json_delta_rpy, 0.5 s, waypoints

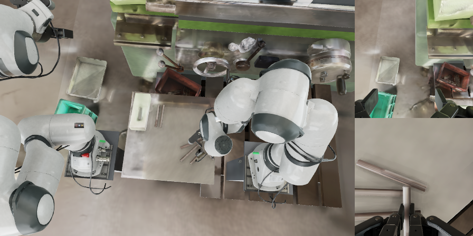R 37 -126 24, 10 11 -99, 74 -68 0, 12. L 352 480 463, 48 0 -88, 0 -100 0, 89. Camera -140 7 1242, 26 1 -97, 8 -100 1

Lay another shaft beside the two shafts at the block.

{"right": {"position": {"x": 36.2, "y": 39.0, "z": 46.8}, "rotation": {"roll": 2.0, "pitch": 2.6, "yaw": -10.8}, "grip": 0.00}}
